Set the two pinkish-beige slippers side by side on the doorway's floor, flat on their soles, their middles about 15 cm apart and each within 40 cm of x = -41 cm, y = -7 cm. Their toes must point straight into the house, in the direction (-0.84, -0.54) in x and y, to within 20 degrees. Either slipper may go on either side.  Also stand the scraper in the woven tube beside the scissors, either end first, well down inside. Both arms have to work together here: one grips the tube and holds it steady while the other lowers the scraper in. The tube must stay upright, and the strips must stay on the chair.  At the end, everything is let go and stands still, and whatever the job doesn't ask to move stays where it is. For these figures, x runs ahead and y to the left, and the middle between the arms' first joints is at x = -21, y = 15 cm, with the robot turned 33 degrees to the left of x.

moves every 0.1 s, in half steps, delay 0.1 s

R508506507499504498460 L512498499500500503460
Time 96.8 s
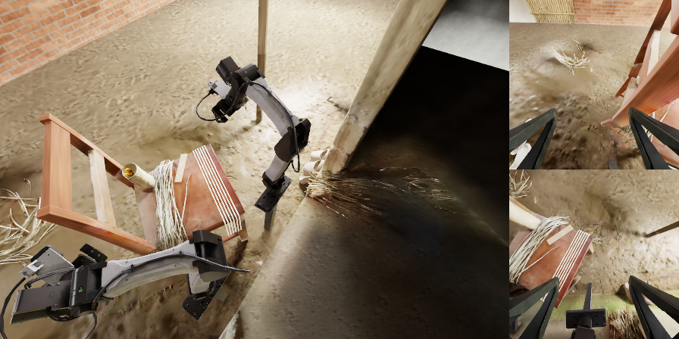C557 R467666423462588528558499582098 L372667281433556549556495583098

R515514514499508498460 L523496501498502504460
R535534534498516497460 L553488508498506511469
R552550546495524496477 L580476513497510520489
R571562562495532496487 L608468535499518528494
R580566571496534495500 L620466555498526534500
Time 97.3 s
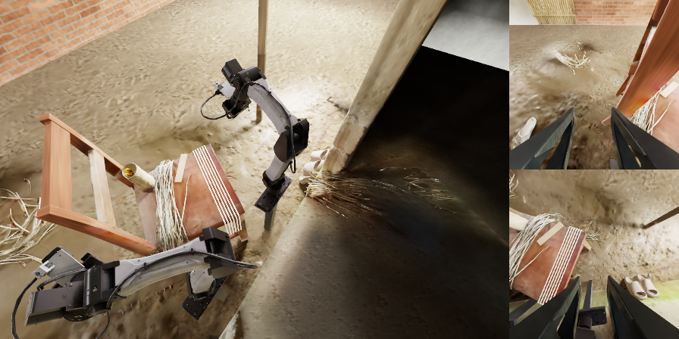C557 R474674429468590529567500574037 L379667281430554548556499583049

R583570575498536497500 L618472579500536537500
R583574575498536497500 L612476594500542537500
R584576577500534497500 L592482601502548536500
R587580577499534496500 L580482602503552535500
R590584578499534496500 L564482600505556536500
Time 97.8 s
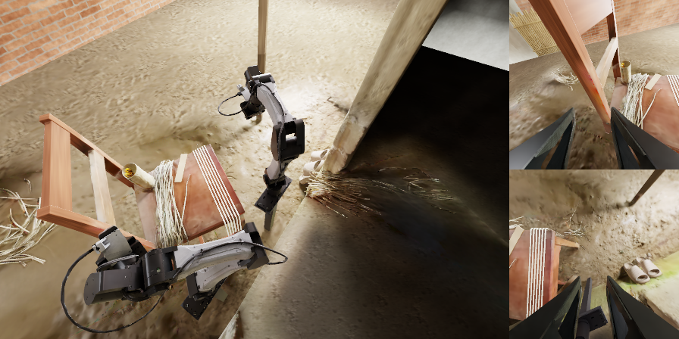C557 R493690443481593531586500551036 L401663295430538561570516570049

R591586577499534496500 L547480590505554536500
R595586574499534496500 L531476586504554539500
R598586572501534494500 L520472585507552540500
R603586568502534493500 L509474586508550541500
R605588564502536493500 L501474586509548543500
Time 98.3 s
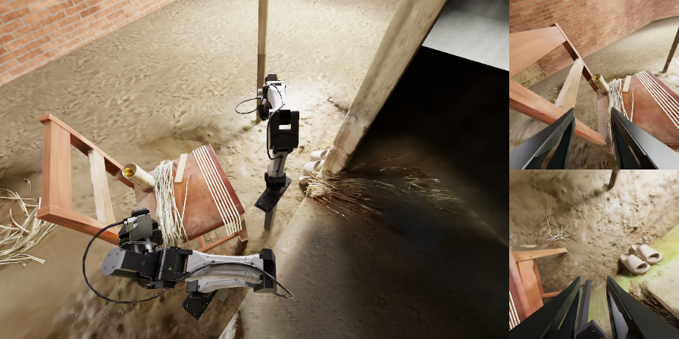C557 R513708456491595531596500527036 L410664314453527584587530540049

R605588562504536495500 L495476591509546543500
R606590559504536495500 L490480594512544543500
R608592555504538495500 L492484603513544545500
R610594551504538495500 L496486605514542547500
R612594547505540494500 L503484612518542551500
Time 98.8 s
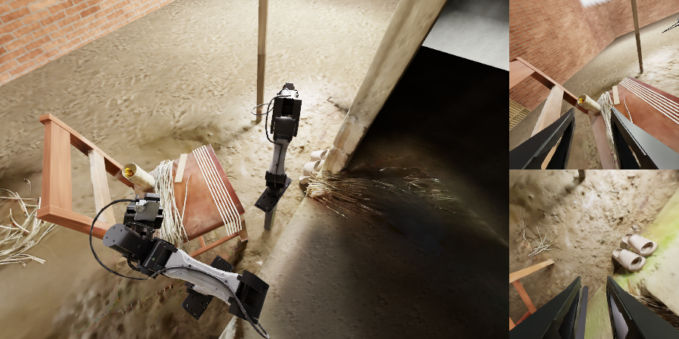C557 R535727467501595530600498503036 L411667334482517597589544509049

R612596544505540494500 L509484613522542553500
R614596543507540492500 L517488614525542554500
R614594543508540494500 L523484612528542554500
R619588546511540492500 L530486612532542553500
R621580552514540489500 L533486612535544554500
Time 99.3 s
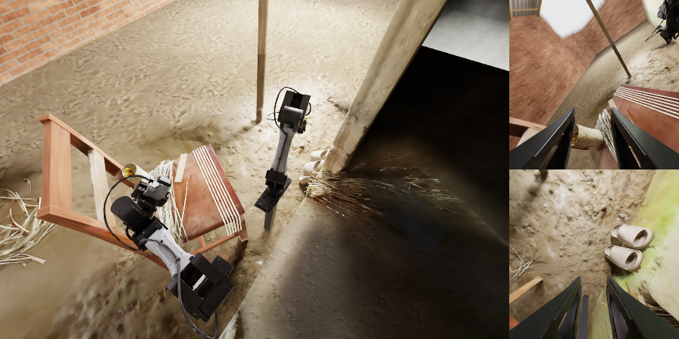C557 R556750471510596527597496478036 L414675359510511599578560485049

R621582550514540489500 L533480612540546555500
R621586542514542489500 L535474611543546555500
R619592534514542489500 L540482607546546553500
R618594525514540489500 L544492604548546552500
R613594516513534490500 L543500592544542547500
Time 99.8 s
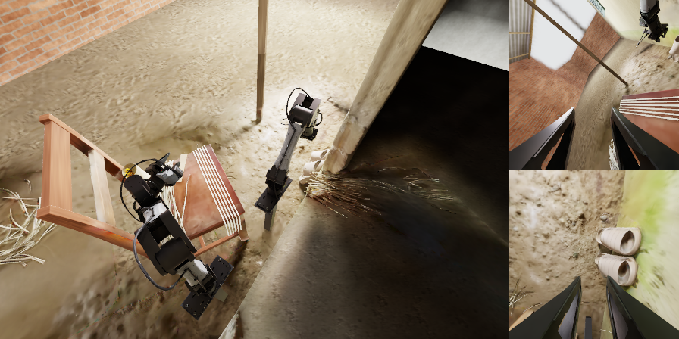C557 R578769477521594528589494454036 L420682382538502593557579475049

R609592506511530492500 L541504579543538541500
R595580497510522493500 L532494553537528533500
R580572491508514494500 L525490537529522526500
R557552493505508494500 L516484518520512517500
R539536499504502495500 L509482508514508512500
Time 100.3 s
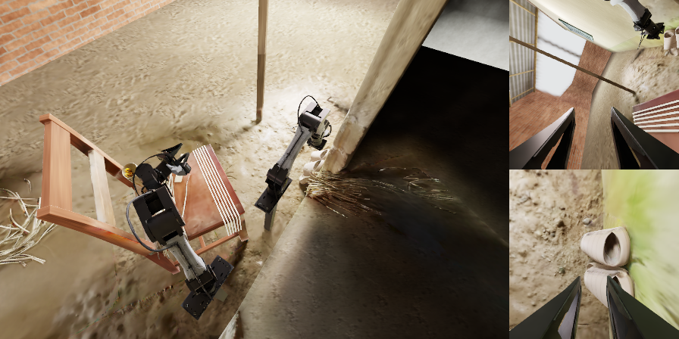C557 R596787475528592528580494440036 L427687396556495582537591481049

R522518506 L504486505510504507500
R514508509 L502490506506502505500
R509506508 L500492507505502504500
R504510505 L500494507
R500512503 L500496507
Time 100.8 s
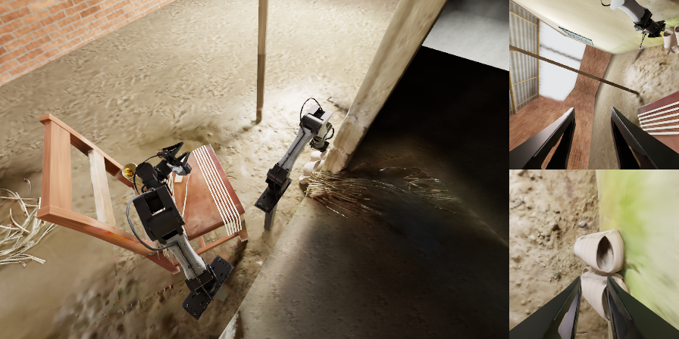C557 R601790475531591529579493439036 L427685396559493581533593484049

R498510501
R500508500
hold
hold
hold
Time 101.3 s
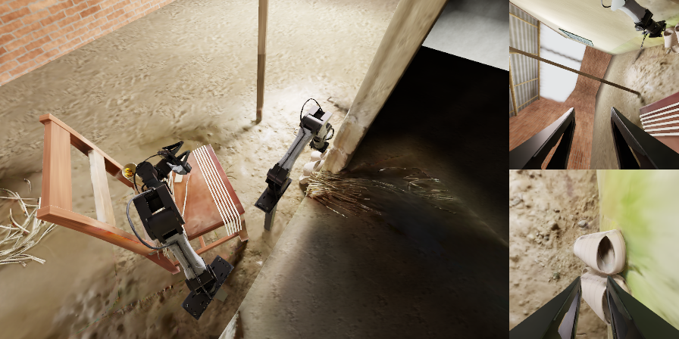C557 R601791476531591529579493440036 L428685397559493580532593484049

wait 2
R502512503
R506524508
R513550515
R519570519500500503500
R520578520
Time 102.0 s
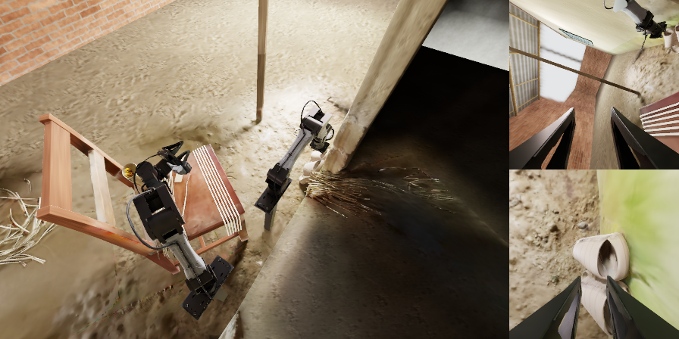C557 R603796478531590530579493440036 L428685397559493580532593485049

R517576517
R514562509496500505500
R512550506496500505500
R502534506500498510500
R490526507503496515500
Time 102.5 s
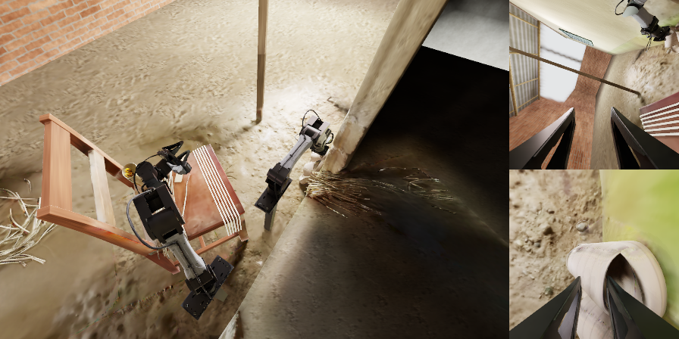C557 R607809483531590531580493440036 L428685397559493580532593485049

R474514512508494521500
R460506517512492526500
R448502524513492528500
R440500530512490526500
R445500526509494523500
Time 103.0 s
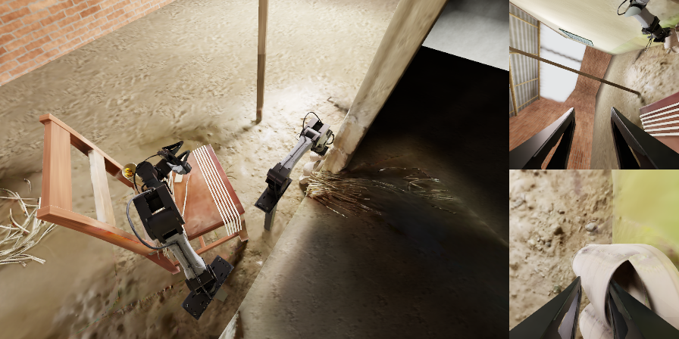C557 R604811486521590538582504443036 L428685397559493580532593485049

R449498525506494518500
R459500518505496514500
R471500511503498510500
R481500504502500509500
R484500502500500507500
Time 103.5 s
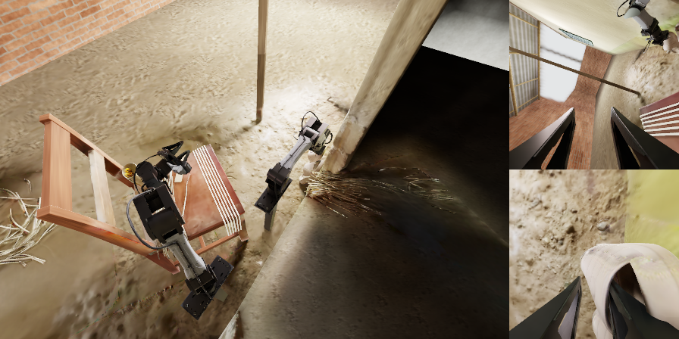C557 R599811490514590541583512446036 L428685397559493580532593485049

R486500501500500507500
R486500501500502507500
R487500500499500506500
R488500501
R490500500
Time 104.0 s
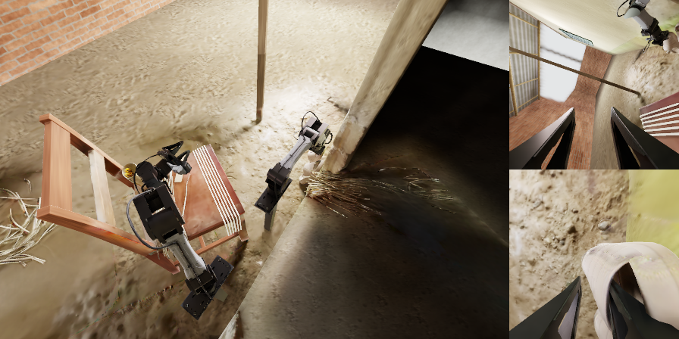C557 R598811490513590542583513446036 L428685397559493580532593485049

R492500499
R493500500
R496498501
hold
hold
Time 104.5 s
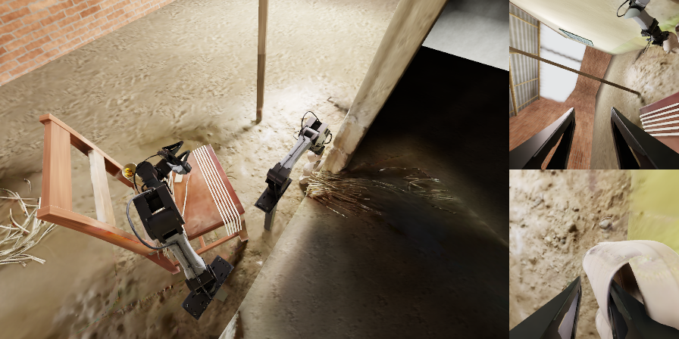C557 R597811490512590541583514446036 L428685397559493580532593484049

hold
hold
hold
R501498502500500500464
R501498502500500500464
R498498504501500502486
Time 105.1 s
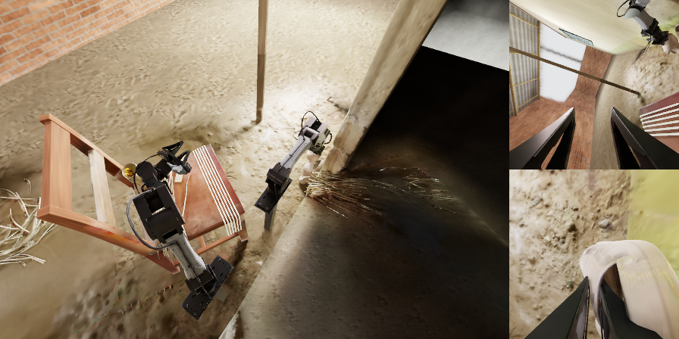C557 R597811490512590541583514446014 L428685397559493580532593484049

R506498498499502498489
R509498496500504497490
R511498494500504497490
R512498496499504496491
R512498496
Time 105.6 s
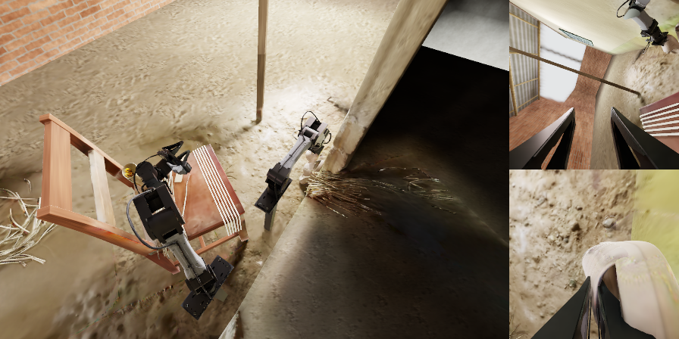C557 R595811490510590542583516447010 L428685397559493580532593484049

R509498496
R506490498
R501482502
R496458508
R490436513
R480406530502500499491
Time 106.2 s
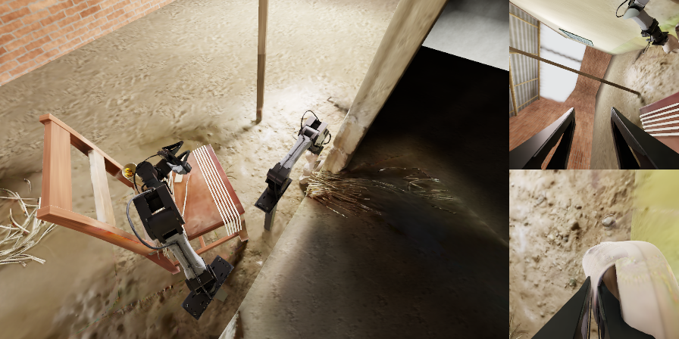C557 R594810488510591540582515445010 L428685397559493580532593484049

R475376553509496498491
R467350574516492501491
R459338580521490505491
R440340567521486515491
R420346549518482521491
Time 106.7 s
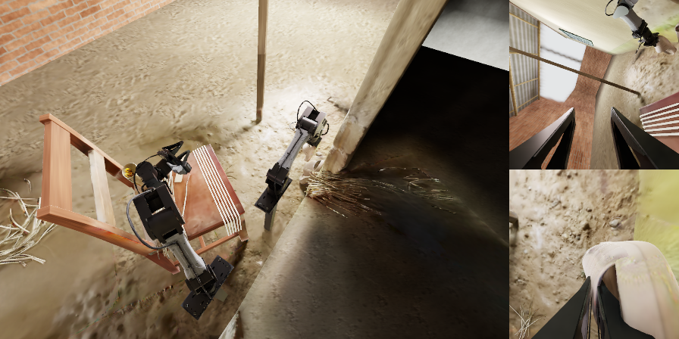C557 R586792494507591540583517448009 L428685397559493580532593484049

R401358521511480529492
R389364505507480532492
R382370485503480535492
R379370475502478536492
R377374462500480537492
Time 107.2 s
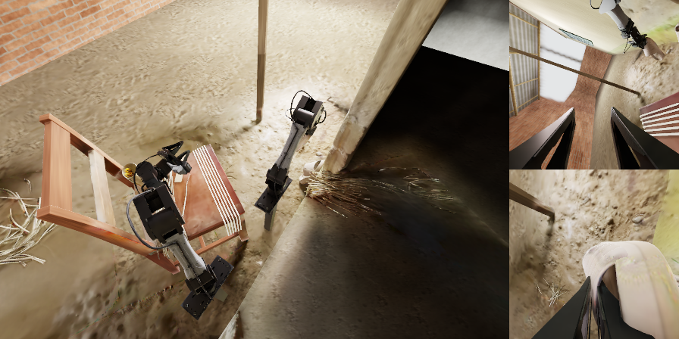C557 R569768493488590542584532456009 L428685397559493580532593484049

R378374456499480538492
R377376452499480538492
R376374450500480540492
R374372451500482540492
R374370451501482542492
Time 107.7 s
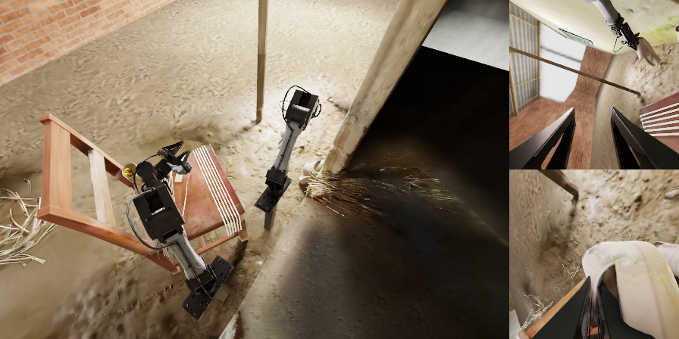C557 R548747483467587536581546463009 L428685397559493580532593484049

R374366451501482542492
R374366451502482543492
R372366448500484544492
R372368445500484544492
R372368441500482544492
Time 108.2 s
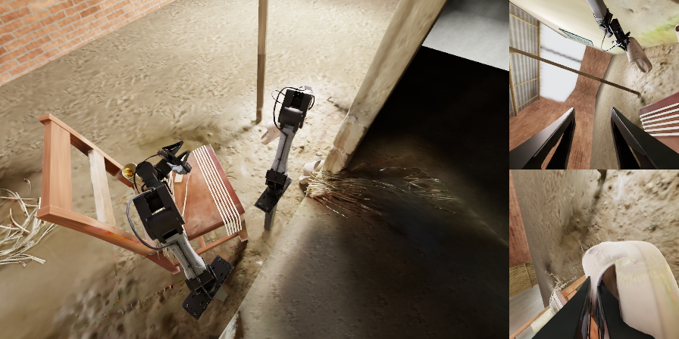C557 R528724475448580532574560471009 L428685397559493580532593484049

R371370436499482546492
R369376430496482545492
R368380426496482545492
R368388416493480545492
R369392410493478545492
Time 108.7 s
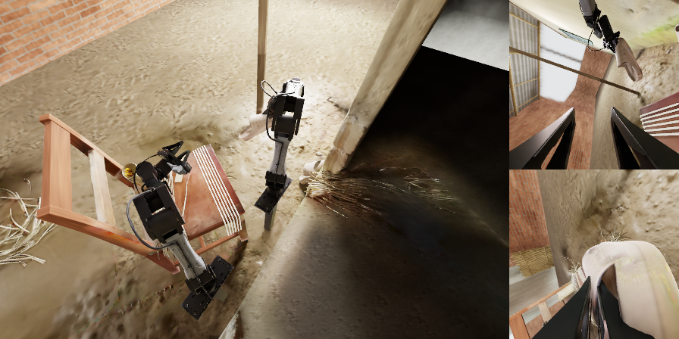C557 R506703463432569524565572478009 L428685397559493580532593484049

R369404403490476544492
R370412397488474544492
R370428392485470543492
R374436390484468542492
R376450386483464540492
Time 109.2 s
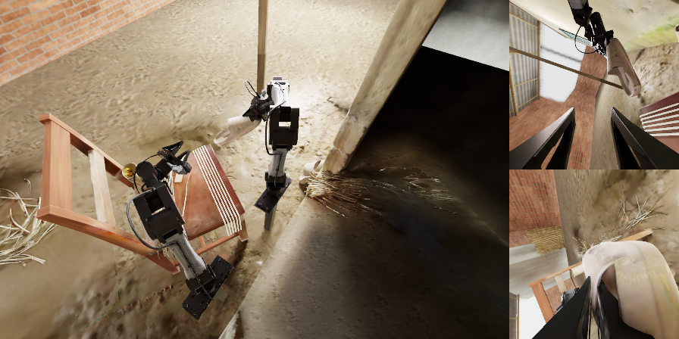C557 R482691444418557507556582484009 L428685397559493580532593484049

R380458385481462539492
R393466395482464536492
R403470410485466533492
R429470438490476530492
R446468458493482528492
